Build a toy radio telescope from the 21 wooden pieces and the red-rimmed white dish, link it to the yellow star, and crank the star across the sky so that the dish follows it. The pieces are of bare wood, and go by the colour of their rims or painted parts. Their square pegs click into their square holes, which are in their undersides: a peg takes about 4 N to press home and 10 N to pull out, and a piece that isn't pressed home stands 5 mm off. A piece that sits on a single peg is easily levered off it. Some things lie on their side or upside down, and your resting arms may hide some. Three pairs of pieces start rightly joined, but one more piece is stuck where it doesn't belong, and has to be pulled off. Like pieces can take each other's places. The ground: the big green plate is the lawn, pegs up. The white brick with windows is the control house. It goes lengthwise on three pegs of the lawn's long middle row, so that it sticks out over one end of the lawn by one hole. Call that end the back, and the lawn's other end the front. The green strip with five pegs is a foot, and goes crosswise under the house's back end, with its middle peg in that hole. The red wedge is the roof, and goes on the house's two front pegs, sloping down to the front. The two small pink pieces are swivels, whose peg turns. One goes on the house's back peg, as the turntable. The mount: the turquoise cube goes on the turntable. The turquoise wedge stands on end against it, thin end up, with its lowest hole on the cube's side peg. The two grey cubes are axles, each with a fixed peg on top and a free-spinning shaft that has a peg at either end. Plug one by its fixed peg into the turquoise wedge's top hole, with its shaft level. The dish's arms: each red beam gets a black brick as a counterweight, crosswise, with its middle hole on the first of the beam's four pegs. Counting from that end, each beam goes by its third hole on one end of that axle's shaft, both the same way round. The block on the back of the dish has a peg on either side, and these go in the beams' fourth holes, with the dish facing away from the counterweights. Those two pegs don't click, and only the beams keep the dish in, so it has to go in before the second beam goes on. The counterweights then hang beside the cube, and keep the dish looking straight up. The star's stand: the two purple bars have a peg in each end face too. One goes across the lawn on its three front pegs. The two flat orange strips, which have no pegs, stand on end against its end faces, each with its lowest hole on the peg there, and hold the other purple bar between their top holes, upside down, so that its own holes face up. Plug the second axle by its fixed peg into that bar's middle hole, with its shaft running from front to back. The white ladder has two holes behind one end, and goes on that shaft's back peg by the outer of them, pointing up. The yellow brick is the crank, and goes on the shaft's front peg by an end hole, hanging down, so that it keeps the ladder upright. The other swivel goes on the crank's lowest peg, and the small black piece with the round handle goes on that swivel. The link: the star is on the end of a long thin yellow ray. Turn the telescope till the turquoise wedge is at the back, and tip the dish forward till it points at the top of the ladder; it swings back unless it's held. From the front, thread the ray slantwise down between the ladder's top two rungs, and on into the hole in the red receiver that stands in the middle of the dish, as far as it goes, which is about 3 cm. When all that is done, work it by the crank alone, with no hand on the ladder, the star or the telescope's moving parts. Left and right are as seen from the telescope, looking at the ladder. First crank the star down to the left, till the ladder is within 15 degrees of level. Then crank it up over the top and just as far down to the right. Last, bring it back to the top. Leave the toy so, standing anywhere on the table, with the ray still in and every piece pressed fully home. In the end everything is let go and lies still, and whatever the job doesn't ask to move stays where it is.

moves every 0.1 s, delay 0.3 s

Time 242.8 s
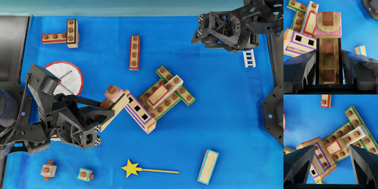C572 R531637327447582522585553503044 L479630288576552538564451440031

L522481524514515495490
L517485518511512496490
L514484521512511496490
L515482523515514496490
L514480529518515495490
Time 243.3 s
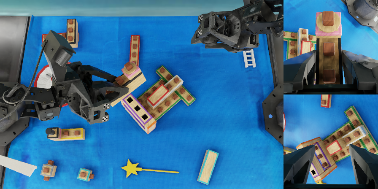C572 R531637327447582522585553503044 L487625300585543531549459423031

L511479532518513495490
L507478528519513494490
L504478526519513494490
L500479526520513494490
L498479525520512494490
